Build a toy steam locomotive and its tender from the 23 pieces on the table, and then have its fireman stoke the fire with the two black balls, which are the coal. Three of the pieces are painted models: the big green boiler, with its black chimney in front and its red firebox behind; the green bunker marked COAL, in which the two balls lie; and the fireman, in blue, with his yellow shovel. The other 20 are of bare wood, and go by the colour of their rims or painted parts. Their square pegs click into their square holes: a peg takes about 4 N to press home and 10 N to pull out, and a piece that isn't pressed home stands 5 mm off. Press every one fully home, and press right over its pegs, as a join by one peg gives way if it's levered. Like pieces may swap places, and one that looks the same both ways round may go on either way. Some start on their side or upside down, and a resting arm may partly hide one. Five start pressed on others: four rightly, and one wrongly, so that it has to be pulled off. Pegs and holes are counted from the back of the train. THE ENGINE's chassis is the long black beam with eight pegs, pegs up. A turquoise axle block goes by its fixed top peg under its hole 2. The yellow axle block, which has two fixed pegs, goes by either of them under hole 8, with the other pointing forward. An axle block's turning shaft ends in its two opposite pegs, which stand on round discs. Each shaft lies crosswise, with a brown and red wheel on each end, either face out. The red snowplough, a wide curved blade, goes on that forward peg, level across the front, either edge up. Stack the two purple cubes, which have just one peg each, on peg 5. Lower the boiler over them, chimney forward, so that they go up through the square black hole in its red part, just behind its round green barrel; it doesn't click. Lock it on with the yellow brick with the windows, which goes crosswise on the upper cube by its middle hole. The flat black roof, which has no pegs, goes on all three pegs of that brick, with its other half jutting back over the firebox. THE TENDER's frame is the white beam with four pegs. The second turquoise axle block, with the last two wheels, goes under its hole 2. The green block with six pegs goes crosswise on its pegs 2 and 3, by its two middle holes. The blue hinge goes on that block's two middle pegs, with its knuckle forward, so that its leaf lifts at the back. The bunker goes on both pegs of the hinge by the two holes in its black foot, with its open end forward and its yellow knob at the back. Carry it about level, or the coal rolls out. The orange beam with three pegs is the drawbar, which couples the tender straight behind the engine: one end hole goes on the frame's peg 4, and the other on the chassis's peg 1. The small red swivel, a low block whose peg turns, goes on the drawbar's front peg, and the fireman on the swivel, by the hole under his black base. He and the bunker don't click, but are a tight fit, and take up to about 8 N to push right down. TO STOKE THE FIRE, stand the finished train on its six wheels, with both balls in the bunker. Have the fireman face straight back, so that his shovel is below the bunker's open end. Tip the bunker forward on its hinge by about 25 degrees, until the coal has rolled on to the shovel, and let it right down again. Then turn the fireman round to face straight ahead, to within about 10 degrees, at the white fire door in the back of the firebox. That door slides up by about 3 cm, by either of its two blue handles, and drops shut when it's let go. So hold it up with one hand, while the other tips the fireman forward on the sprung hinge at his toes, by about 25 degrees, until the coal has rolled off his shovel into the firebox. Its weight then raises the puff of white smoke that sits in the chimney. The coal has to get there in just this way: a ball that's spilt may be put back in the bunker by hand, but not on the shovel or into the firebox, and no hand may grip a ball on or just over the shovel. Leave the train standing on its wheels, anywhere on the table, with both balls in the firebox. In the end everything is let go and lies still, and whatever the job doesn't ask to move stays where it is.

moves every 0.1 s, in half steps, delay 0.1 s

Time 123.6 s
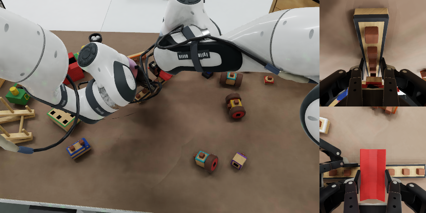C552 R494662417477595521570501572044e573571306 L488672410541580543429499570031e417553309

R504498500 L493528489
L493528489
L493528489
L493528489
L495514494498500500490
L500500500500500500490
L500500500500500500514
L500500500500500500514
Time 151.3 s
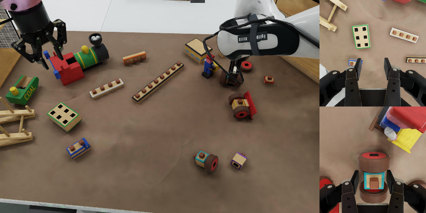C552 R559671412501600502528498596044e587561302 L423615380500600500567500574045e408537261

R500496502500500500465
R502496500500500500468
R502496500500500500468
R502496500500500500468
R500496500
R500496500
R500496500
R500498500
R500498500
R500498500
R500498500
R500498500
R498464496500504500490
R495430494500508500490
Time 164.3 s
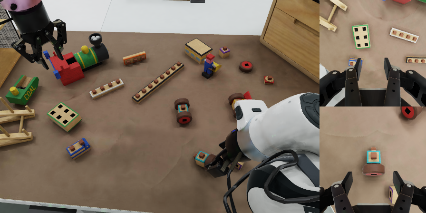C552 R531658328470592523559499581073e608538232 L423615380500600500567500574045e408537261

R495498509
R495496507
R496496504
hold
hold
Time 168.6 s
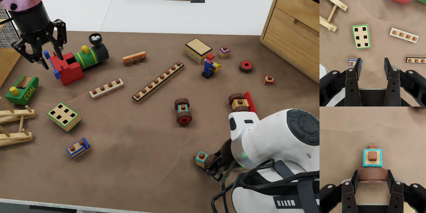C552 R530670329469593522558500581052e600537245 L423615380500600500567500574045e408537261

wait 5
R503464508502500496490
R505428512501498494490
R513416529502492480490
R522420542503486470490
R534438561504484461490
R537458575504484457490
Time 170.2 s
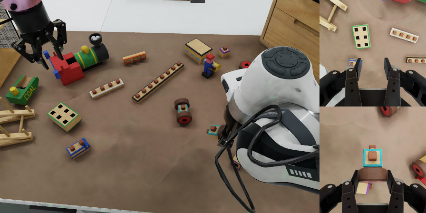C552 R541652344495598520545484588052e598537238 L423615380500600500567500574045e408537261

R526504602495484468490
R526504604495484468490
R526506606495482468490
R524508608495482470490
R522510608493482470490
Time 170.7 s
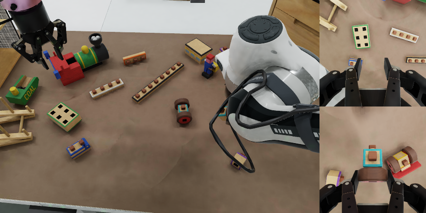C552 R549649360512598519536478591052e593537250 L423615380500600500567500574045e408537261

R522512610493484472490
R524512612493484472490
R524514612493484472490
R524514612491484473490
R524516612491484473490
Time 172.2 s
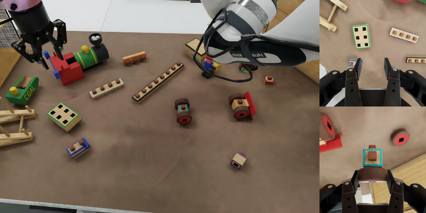C552 R574645409554583511506483598052e581555293 L423615380500600500567500574045e408537261

R512530611487482463490
R508532606487482463490
R501532592487484467490
R498532583487484465490
R495532573485484465490
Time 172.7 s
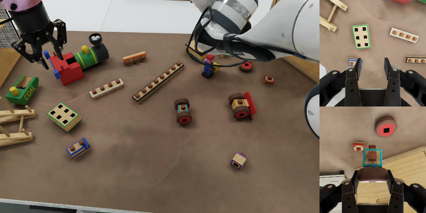C552 R581646423568573508497491600052e575570306 L423615380500600500567500574045e408537261

R492530565487486467490
R485538552492488477490
R480544542497490484490
R479544532499492490490
R482542524499492492490
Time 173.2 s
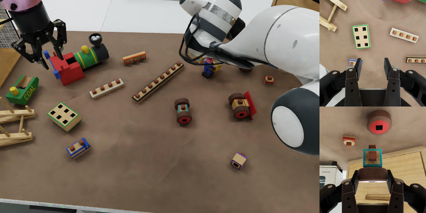C552 R583648429577564506493499600052e571583313 L423615380500600500567500574045e408537261

R482540520499492494490
R482540518499492494490
R482540518501492494490
R482536518501492494490
R482532518501492494490
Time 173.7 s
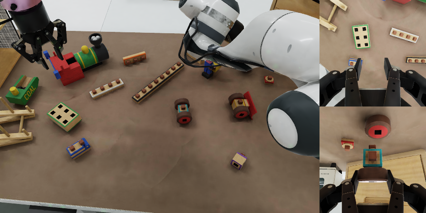C552 R583651430577563506493500600052e570586314 L423615380500600500567500574045e408537261

R482530518501492494490
R482528518501492494490
R482528518501492494490
R484526518502492496490
R487520515502494498490
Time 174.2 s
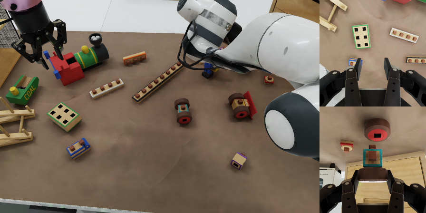C552 R582653430578562507491500600052e569588315 L423615380500600500567500574045e408537261

R493510513
R501500508
R502496504
R502494500
hold
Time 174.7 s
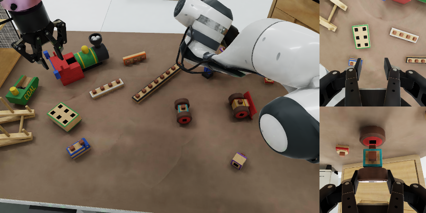C552 R580655433579561509489499599052e568591315 L423615380500600500567500574045e408537261

R502500496
R502500496
R502502496
R502502496
R502502496
R500502496
R499500494
R497500494
R497500494
R497506494
R498512496
R500512496
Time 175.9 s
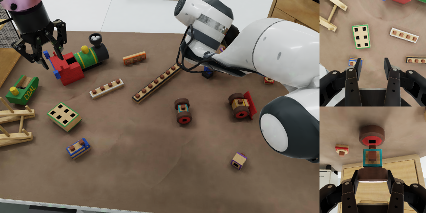C552 R580655433578561509489499599052e568591315 L423615380500600500567500574045e408537261

R500510498
R500508498
R500508498
R500508498
R500508498
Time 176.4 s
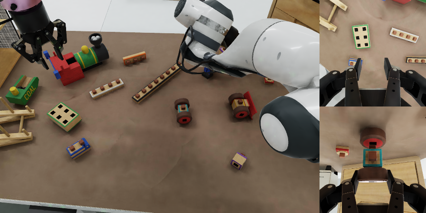C552 R580656432578561509488500599052e568591315 L423615380500600500567500574045e408537261

R500506500
R500506500
R500506500
R500508500
R500508500
R498508500
R498508500
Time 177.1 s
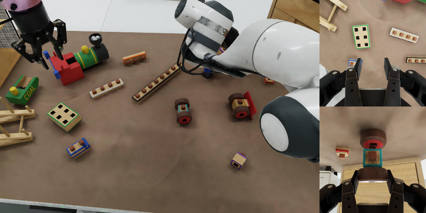C552 R581657432578561509488500599052e569591315 L423615380500600500567500574045e408537261

R498510500
R498510500
R498508500
R498506500
R498506500
R498506500
R498506500
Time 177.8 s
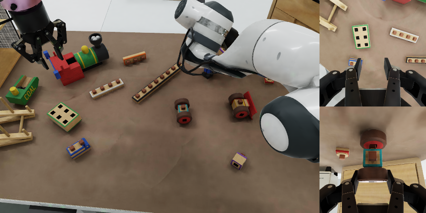C552 R580657432578562509488500599052e569591315 L423615380500600500567500574045e408537261

R498506500
R498506500
R498506500
R498506500
R498506500
R498506500
R498506500
R498502500
R496496502
R496496502
R496496502
R496498502
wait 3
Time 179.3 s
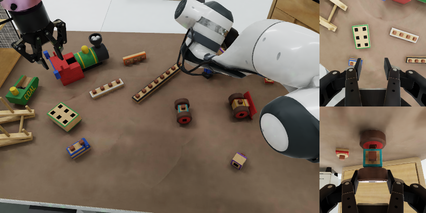C552 R580658432578562509489499599052e568591315 L423615380500600500567500574045e408537261

R500496502
R502490504
R504492502
R504496500
R504498500
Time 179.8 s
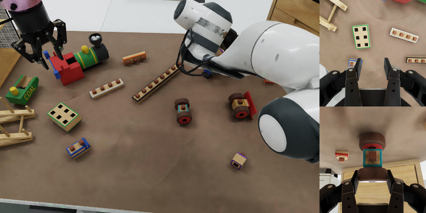C552 R579659433578562509489499599052e568592316 L423615380500600500567500574045e408537261

R504498500
R504498498
R504498498
R504498498
R504498498
R504498498
R504498498
R504498498
R504498498
R504498498
R504498498
R504498498
R504498498
R504498498
R504498500
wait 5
R496514498500500504490
R492528499499500506490
R492528499499500506490
R490538497499500510490
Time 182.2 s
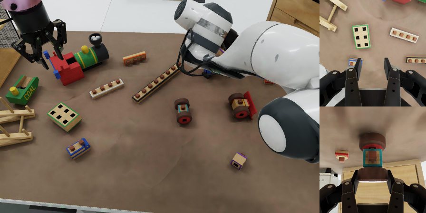C552 R580659432578562509489500599052e568592316 L423615380500600500567500574045e408537261

R488546497499500512490
R486552497499500514490
R486548499499500514490
R486544499499500512490
R486544499499500512490
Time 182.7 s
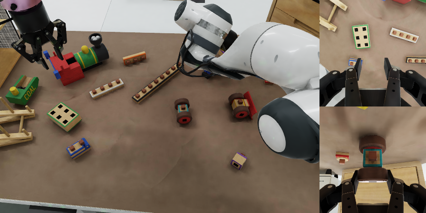C552 R580660432578562509489500599052e568592316 L423615380500600500567500574045e408537261

R486544499499500512490
R492530501501500508490
R496514500500500504490
R496514500
R496514500
R496514500
R496514500
R496514500
R496514500
R496514500
R496514500
R496514500
R496514500
R496514500
R496514500
R496514500
R494472499502500504490
R492430499504502504490
R479406492515506513490
R468384485528512520490
R453380472536516525490
R446386459541520526490
R439402447539520527490
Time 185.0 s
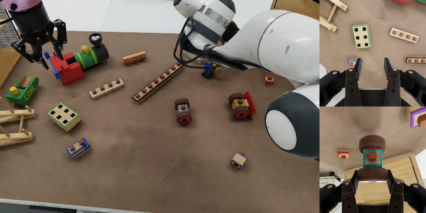C552 R574650432572569512495487599052e569585313 L423615380500600500567500574045e408537261

R434416440536520525490
R449434446528516518490
R449442444528516516490
R445446445528516518490
R447448449526516518490
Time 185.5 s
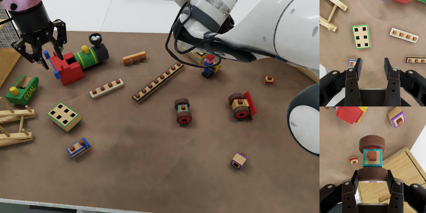C552 R561640426562576519510469594052e570570304 L423615380500600500567500574045e408537261

R441448443526516518490
R436446442526516518490
R434448442526516518490
R430452440526516518490
R430454440526516518490
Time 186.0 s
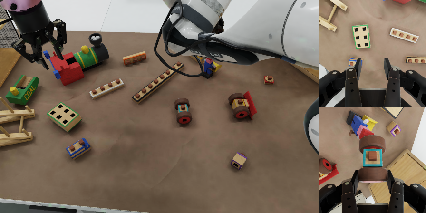C552 R546635418554581524524458587052e570563297 L423615380500600500567500574045e408537261

R430458442526516520490
R454462454519512514490
R454464456517512514490
R450466454519514514490
R437468452522516518490
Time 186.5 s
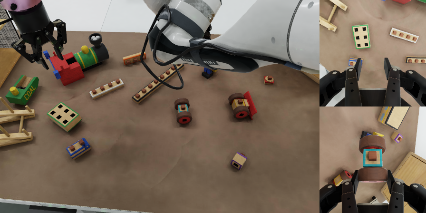C552 R532633409547583529537452579052e569558291 L423615380500600500567500574045e408537261

R452468458517512512490
R450468456517512512490
R446470455517512514490
R437472452520514518490
R452472460517512514490
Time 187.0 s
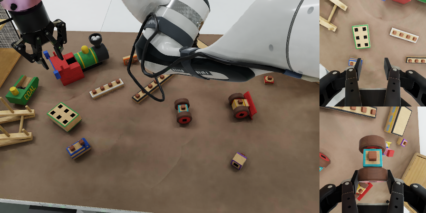C552 R519633402541585533549449571052e568555287 L423615380500600500567500574045e408537261

R450472458517512514490
R448474459518514516490
R437476454518514518490
R452476462515512515490
R450478460515512515490
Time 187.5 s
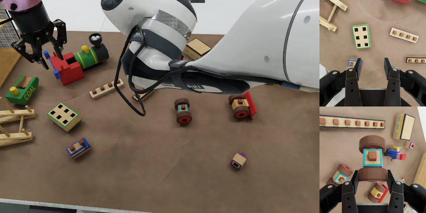C552 R506633395534586538560450562052e566554284 L423615380500600500567500574045e408537261

R446480459518514516490
R438484456518514520490
R454482464515512515490
R452484462516512517490
R448484463518514518490
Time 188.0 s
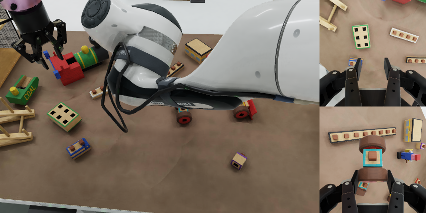C552 R493635387527587541571453553052e564553281 L423615380500600500567500574045e408537261

R440488459518516520490
R457484468515512515490
R455488468515512515490
R449492471518514518490
R443496471520514520490
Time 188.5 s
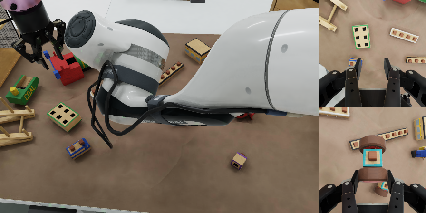C552 R481638380519588544581461543052e562553279 L423615380500600500567500574045e408537261

R437504468522516522490
R435510468522516524490
R441512475522516522490
R442520479522516524490
R442526481523518528490
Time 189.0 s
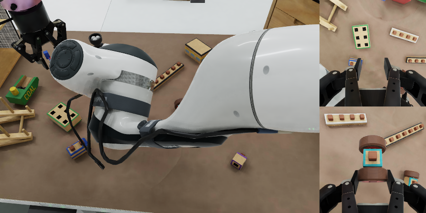C552 R468643371510587549592473530052e559553277 L423615380500600500567500574045e408537261

R453520488520516522490
R457528490521516526490
R455534494521518530490
R468522501520514522490
R478532502518512518490
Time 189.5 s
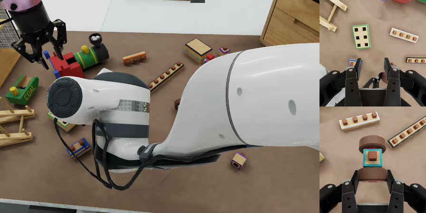C552 R458653366500584555598490516052e556556277 L423615380500600500567500574045e408537261

R483530508515508515490
R485530509515506515490
R487526511515504511490
R491512513513502507490
R493504513512500503490
